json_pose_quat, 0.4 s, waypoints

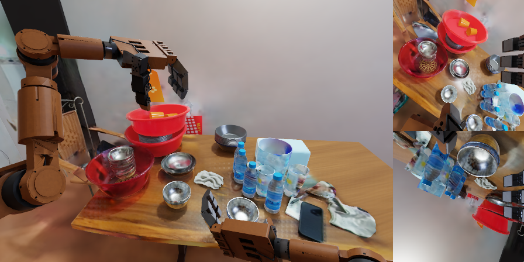R 502 -171 128, 81 -59 -3, -53 -71 -46, 114, tips -129 -30 147, -228 -163 110, -204 -195 108, -177 -221 95. L 663 151 479, 4 33 -94, 99 -12 1, 114, tips -131 41 142, -207 170 113, -182 200 110, -153 225 98. Base. Camera 76 -1 657, 89 2 -45, 1 -100 -2
{"right": {"position": [0.502, -0.171, 0.128], "rotation": [0.051, 0.612, -0.378, 0.693], "gripper": 0.114, "thumb": [-0.129, -0.030, 0.147], "index": [-0.228, -0.163, 0.110], "middle": [-0.204, -0.195, 0.108], "ring": [-0.177, -0.221, 0.095]}, "left": {"position": [0.663, 0.151, 0.479], "rotation": [0.108, -0.737, -0.655, -0.126], "gripper": 0.114, "thumb": [-0.131, 0.041, 0.142], "index": [-0.207, 0.170, 0.113], "middle": [-0.182, 0.200, 0.110], "ring": [-0.153, 0.225, 0.098]}, "base": [0.000, 0.000, 0.000]}

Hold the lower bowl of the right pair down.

{"right": {"position": [0.484, -0.145, 0.115], "rotation": [0.039, 0.621, -0.354, 0.698], "index": [-0.227, -0.162, 0.111], "ring": [-0.176, -0.221, 0.095]}, "left": {"rotation": [0.109, -0.737, -0.655, -0.126], "index": [-0.207, 0.171, 0.113]}}
